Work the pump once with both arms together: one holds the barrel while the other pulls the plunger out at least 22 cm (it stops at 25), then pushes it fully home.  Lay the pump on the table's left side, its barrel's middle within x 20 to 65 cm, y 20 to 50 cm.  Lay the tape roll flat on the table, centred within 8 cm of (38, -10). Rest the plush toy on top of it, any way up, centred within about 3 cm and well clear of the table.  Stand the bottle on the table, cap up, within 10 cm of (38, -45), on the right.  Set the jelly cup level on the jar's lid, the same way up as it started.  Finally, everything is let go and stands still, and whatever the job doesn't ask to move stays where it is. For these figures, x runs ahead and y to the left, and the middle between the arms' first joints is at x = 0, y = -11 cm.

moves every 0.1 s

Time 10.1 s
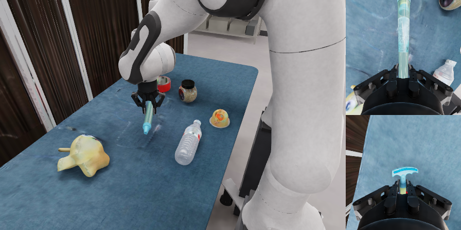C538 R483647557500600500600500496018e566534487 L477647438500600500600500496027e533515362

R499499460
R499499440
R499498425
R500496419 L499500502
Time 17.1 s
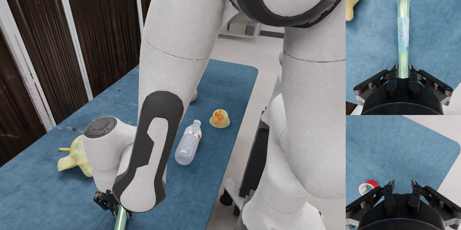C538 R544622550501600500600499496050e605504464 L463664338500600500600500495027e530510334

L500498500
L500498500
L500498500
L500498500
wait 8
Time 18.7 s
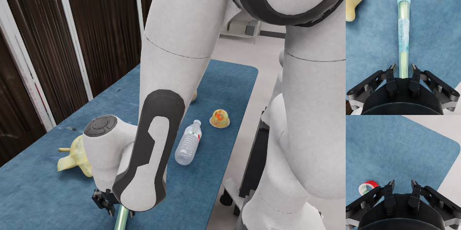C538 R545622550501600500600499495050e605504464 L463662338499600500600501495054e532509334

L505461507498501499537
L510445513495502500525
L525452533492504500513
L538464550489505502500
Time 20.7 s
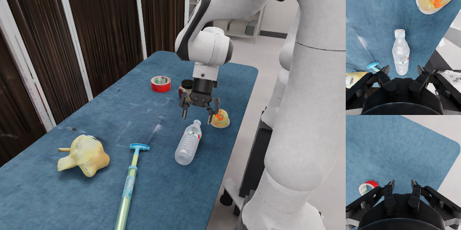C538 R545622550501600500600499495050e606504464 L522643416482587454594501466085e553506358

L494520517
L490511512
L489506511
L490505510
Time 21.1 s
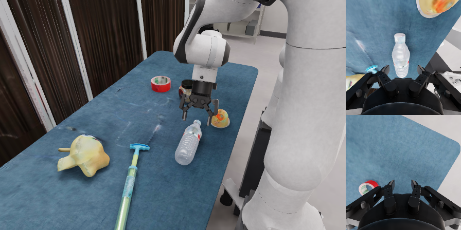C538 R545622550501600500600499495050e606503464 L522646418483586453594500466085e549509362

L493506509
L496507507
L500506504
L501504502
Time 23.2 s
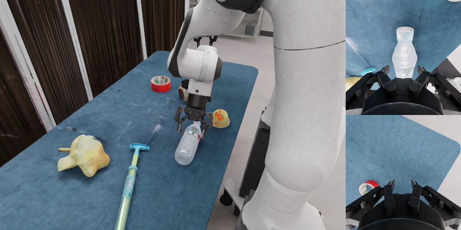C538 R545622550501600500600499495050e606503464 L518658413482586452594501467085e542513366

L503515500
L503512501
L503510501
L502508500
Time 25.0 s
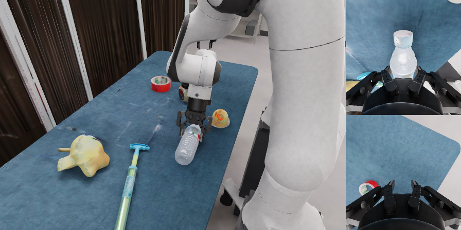C538 R545622550501600500600499495050e606503464 L519662413484586453595500467069e540515368

L500498499500500500460
L500477500504502498460
L501455501508503497460
L507438517517506494460
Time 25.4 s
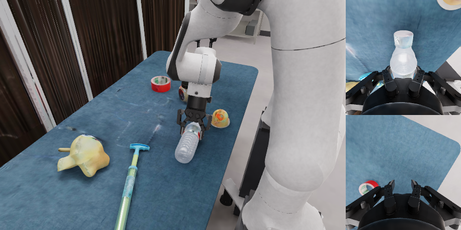C538 R545622550501600500600499495050e606503464 L519659416486589457594499467064e543513365

L511425529523509492490
L518434545528511492490
L523449555529512491490
L528467563529512490490
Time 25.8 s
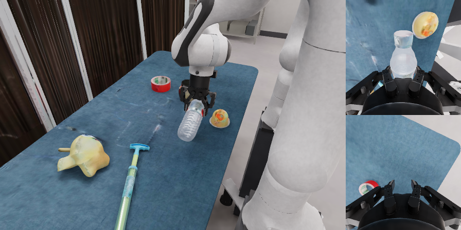C538 R545622550501600500600499495050e606503464 L524641432493599484591500458064e556505355

L530480569528512487490
L530486573528512485490
L530488577528512484490
L529488583527512482490
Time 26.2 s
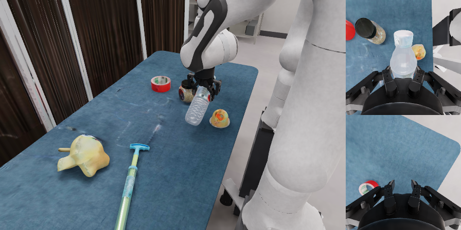C538 R545622550501600500600499495050e606503464 L534636452507599513585501447064e557505355

L529488589527512481490
L529487594528511479490
L527486596528511478490
L525485597528511476490
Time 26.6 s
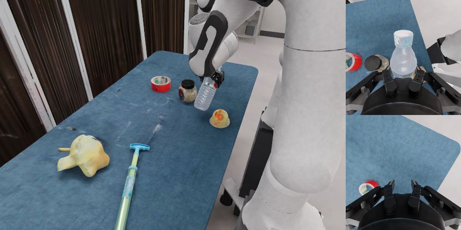C538 R545622550501600500600499495050e606503464 L543633472524592532579501438064e549509362

L524484598528510475490
L524482600528509474490
L524480602529509472490
L522487598527508472490
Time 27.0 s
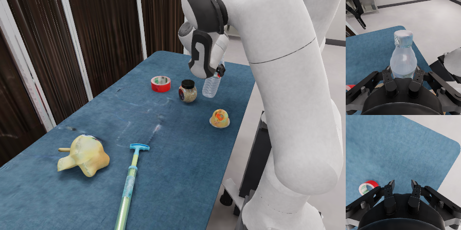C538 R545622550501600500600499495050e606503464 L554630498549573547569500428064e529524372

L520494593526507473490
L511504569519504478490
L504511548514501484490
L500509530509499490490
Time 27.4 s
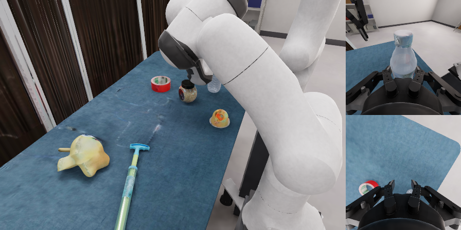C538 R545622550501600500600499495050e606503464 L558636513563557553565499424064e517543382

L498503520507499494490
L496494515505499496490
L496494511504499498490
L496494510504499498490
L496494510504499498490
L496494510504499498490
L496494510504499498490
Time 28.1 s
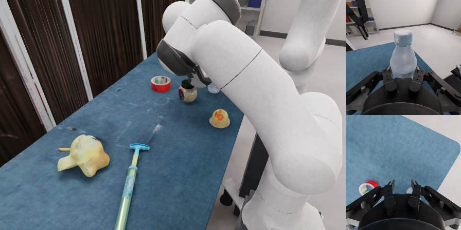C538 R545622550501600500600499495050e606503464 L559638516565554554565499424064e515548383

L496494510504499498490
L497494509503499498490
L499494506502499498490
L501494503
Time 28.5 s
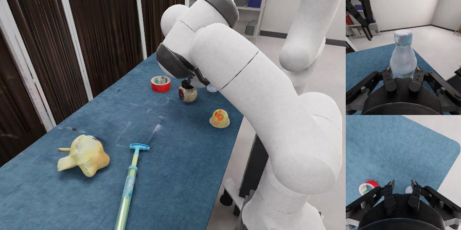C538 R545622550501600500600499495050e606503464 L557638518565551556565500424064e514549384

L502494501
L503494500
L502495499
L501496498
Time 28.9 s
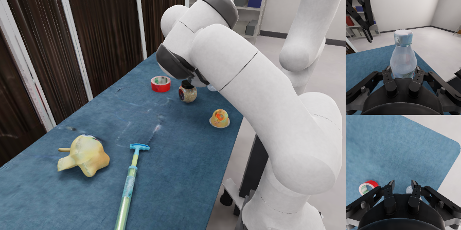C538 R545622550501600500600499495050e606503464 L558637519565550557565500424064e514550384

L499498498
L498499497
L498499497
L498499497
L499499497
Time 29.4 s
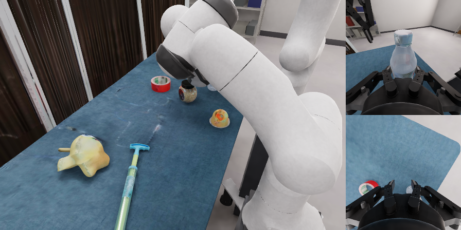C538 R545622550501600500600499495050e606503464 L558637519565550557566500424064e514550384

L499499497
L500499497
L501499497
L501499497
L501499497
L501499497500500500521
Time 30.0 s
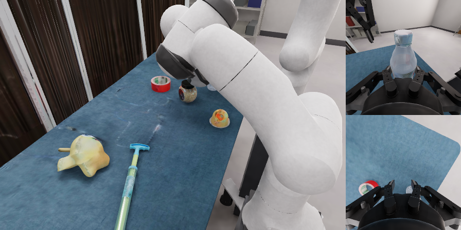C538 R545622550501600500600499495050e606503464 L557636519565550557566500425064e514550384

L501500497500500500521
L501500497500500500521
L501502497499500500515
L487493484
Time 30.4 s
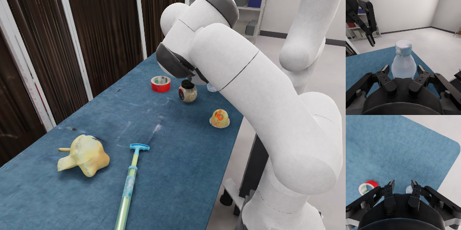C538 R545622550501600500600499495050e606503464 L558633519565549557566501425085e514548382

L473482472
L465471453495504505500
L462464438492507509500
L477476426485514519500
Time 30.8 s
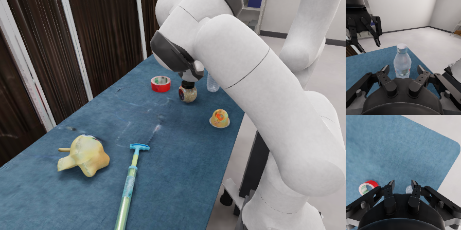C538 R545622550501600500600499495050e606503464 L549625508567552553562500422085e514538374

L494489419480519528500
L506502418478522535500
L511506420479523539500
L510506421482523541500
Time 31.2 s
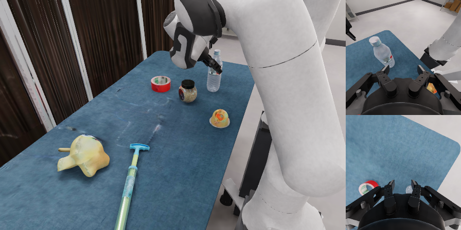C538 R545622550501600500600499495050e606503464 L550623488560574530546499411085e527520366

L507505422484523541500
L504509423487524542500
L502514423490524543500
L501533431493522539500
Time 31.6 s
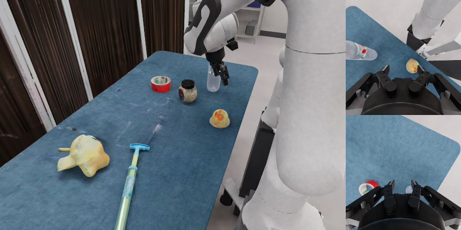C538 R545622550501600500600499495050e606503464 L553626462527596504521499402085e551507359

L501549439496520536500
L500563461499515525500
L503572480501511514500
L504553498502507505500
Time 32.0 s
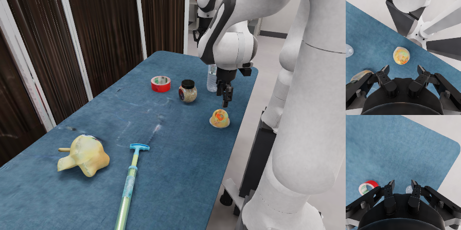C538 R545622550501600500600499495050e606503464 L551642445497600498508498400085e559505356

L507536511502505498500
L509521517502504496500
L508510520503503497500
L508505521503503498500
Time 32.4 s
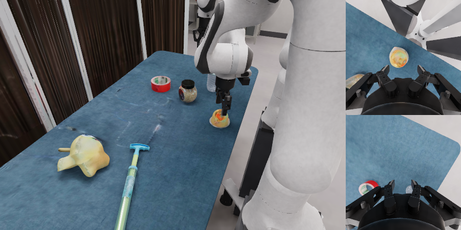C538 R545622550501600500600499495050e606503464 L551648444498600498507498400085e553507360

L508503521503503499500
L508504517502503498500
L507506511501502498500
L504507505
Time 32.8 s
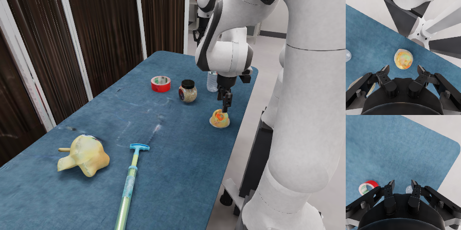C538 R545622550501600500600499495050e606503464 L553648449498600500505501400085e552508362

L501505501
L499502499
hold
L499497499
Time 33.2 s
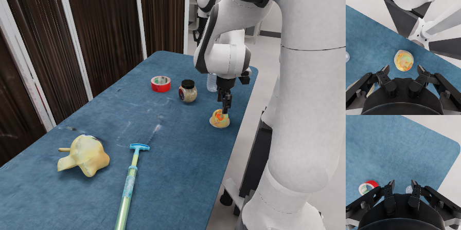C538 R545622550501600500600499495050e606503464 L554650449500600500505500400085e549509363

L499496499
L499497498
L499497498
L499497498
L499497498
L499497498
L499497498
L498497498
L499498497
L499499497
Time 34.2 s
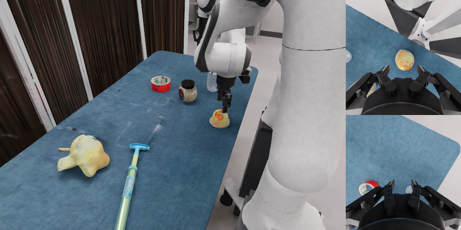C538 R545622550501600500600499495050e606503464 L554649450500600501505501400085e550509363

L500501496
L500501496
L500502496
L500501498
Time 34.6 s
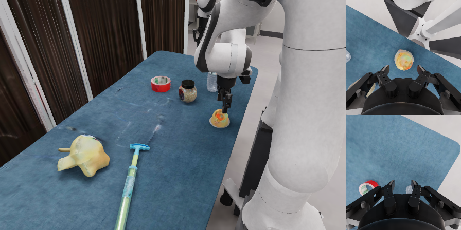C538 R545622550501600500600499495050e606503464 L554649449499600500504500400085e550509363

hold
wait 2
L499515500
L499531500
L500539500
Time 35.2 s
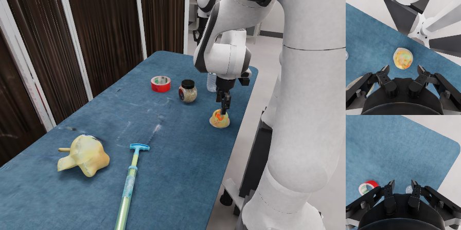C538 R545622550501600500600499495050e606503464 L552651448496600500504501400085e550509364

L506545503500499497500
L510544505500499495500
L510541507500499495500
L508530509500500496500
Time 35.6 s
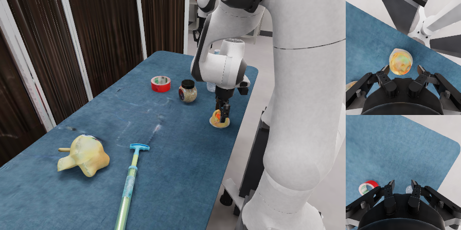C538 R545622550501600500600499495050e606503464 L552660446497600500504500400085e546513369

L506521511500500497500
L505515511
L504512511
L504511510
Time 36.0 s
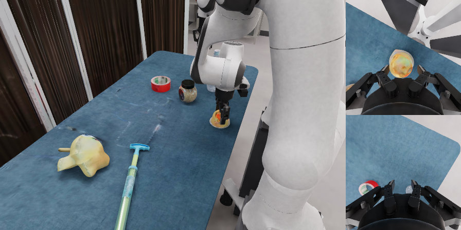C538 R545622550501600500600499495050e606503464 L553662446498600500504500400085e544514371

L503511510
L504511509
L504510506
L503507504
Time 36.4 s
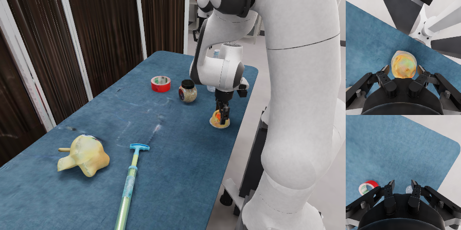C538 R545622550501600500600499495050e606503464 L553664448499600500504500400085e543516373

L501504501
hold
L499497499
L499496499
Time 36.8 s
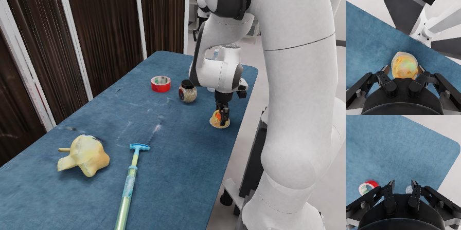C538 R545622550501600500600499495050e606503464 L554666449500600500505500400085e541518374

L499496499
L499496499
L499496498
L499496498
L499496498
L499496498
L499496498
L500497497
L501499496
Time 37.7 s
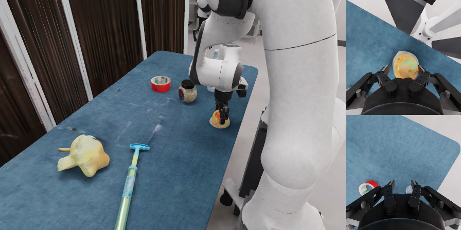C538 R545622550501600500600499495050e606503464 L553665450499600501504501400085e542517374

L501500496
L501501496
L500501497
L500500498
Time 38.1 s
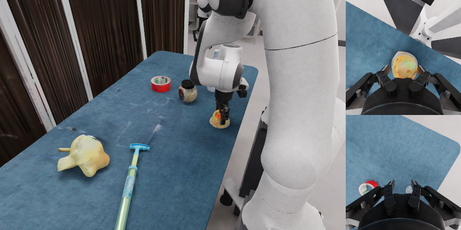C538 R545622550501600500600499495050e606503464 L554665449499600500504500400085e542517374

hold
hold
hold
L500500500500499500460
L500500500500499499460
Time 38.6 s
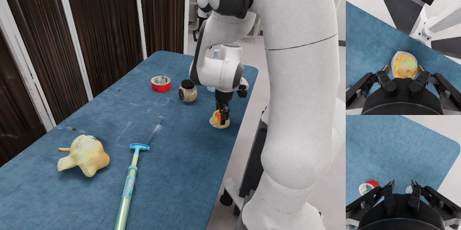C538 R545622550501600500600499495050e606503464 L554665449499600500504500400077e542517373

L500500500500500499460
L500501500500500499460
L500479500500498499460
L500457502500497499460
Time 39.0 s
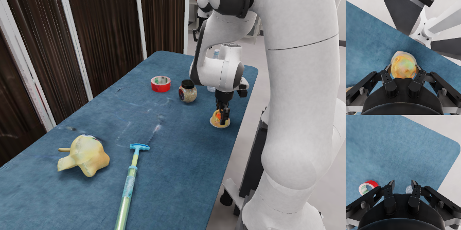C538 R545622550501600500600499495050e606503464 L554664448500600500506500400070e542516373

L491435512500496500490
L480420520501495502490
L465428536501493503490
L455440552501491503490
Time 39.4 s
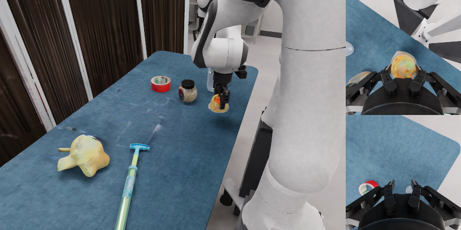C538 R545622550501600500600499495050e606503464 L549644454499600499514499401070e549509363

L450459566501490501490
L450475575501488497490
L449487581501487496490
L449496585500487495490
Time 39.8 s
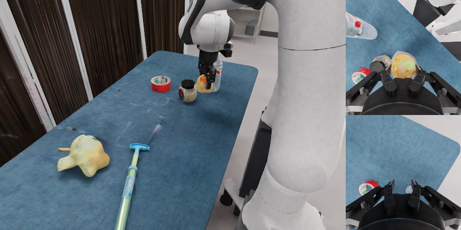C538 R545622550501600500600499495050e606503464 L536631468496600501524502403070e547510365

L450504585500487496490
L450508584500487497490
L463520565499491498490
L475530546499494499490
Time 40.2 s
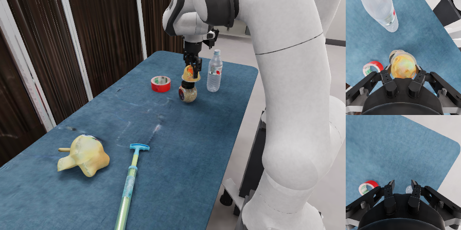C538 R545622550501600500600499495050e606503464 L522630489499600501537501407070e537522378

L487534528
L493532517
L494522512
L493512512
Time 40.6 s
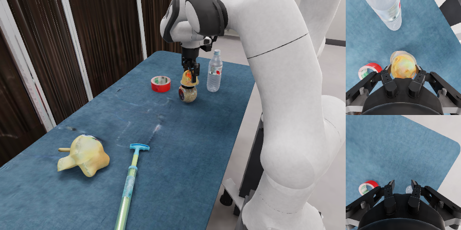C538 R545622550501600500600499495050e606503464 L522638491501600499539498408070e534528383

L492507513
L492505513
L492506512
L493506512
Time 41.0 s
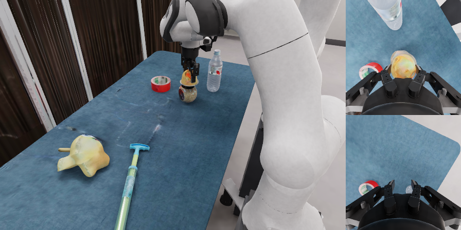C538 R545622550501600500600499495050e606503464 L521637492500600499539499408070e534529383

L494507511
L497506509
L498505506
L499502503
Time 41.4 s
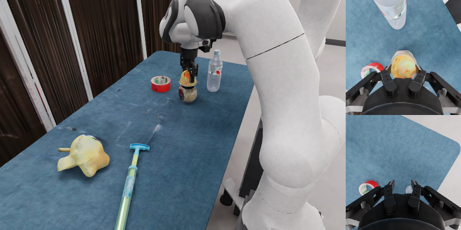C538 R545622550501600500600499495050e606503464 L520639495499600500539500408070e533531385

hold
L500497499
L501498498
L501498497
L501498497
L501498497
L501498497
L501498497
L501498497
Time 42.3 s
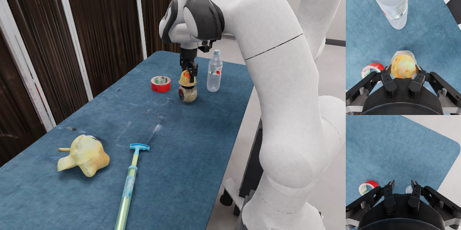C538 R545622550501600500600499495050e606503464 L519639495499600500539500408070e533531386

L501498497500501500515
L501498497500501500515
L501498497500501500515
L501499497500501500511
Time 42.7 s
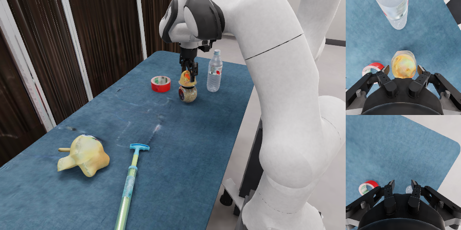C538 R545622550501600500600499495050e606503464 L519639496499600501539501408085e533531385

L501495496
L501492496
L501482496
L501473496
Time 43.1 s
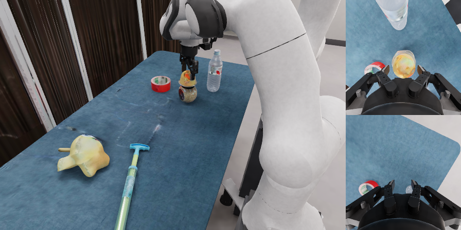C538 R545622550501600500600499495050e606503464 L519636496498600501539502408085e534529384

L491467486
L480464477
R481509492500494500500 L463476461499502497500
R463517484500489500500 L450490447499504496500
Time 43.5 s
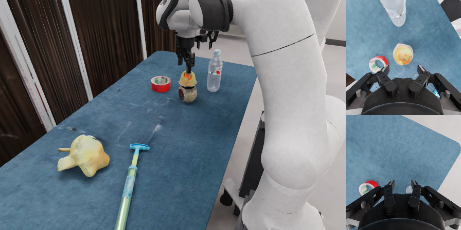C538 R543622549501600500600499497050e604504464 L512625491496600501538502407085e535524379

R442527474500482500500 L443502437499505496500
R428534468499477500500 L442508435500505496500
R422538467499475500500 L444509437501504496500
R421538468498475500500 L446507439501504496500
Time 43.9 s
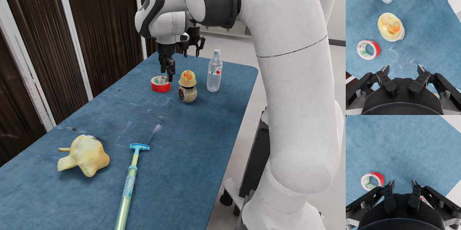C538 R524631540502600502599498517050e595507467 L492627472497600498534499406085e532519369

R422537470498475501500 L446505441502504497500
R422536471498475501500 L445504442502505498500
R432540476498479502500 L444504443502505498500
R442545480498482501500 L444504443502505498500
